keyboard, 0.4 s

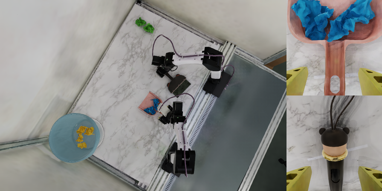R 146 1323 358, 1 100 1, 71 -1 70, 64. L 136 1306 59, -39 90 21, 60 7 80, 65. Camera 1344, 0 99 14, 100 0 0

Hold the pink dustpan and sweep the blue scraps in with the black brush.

R> d11 r37 s2 k1 l3 L> d10 r36 s20 k3 q1 j1
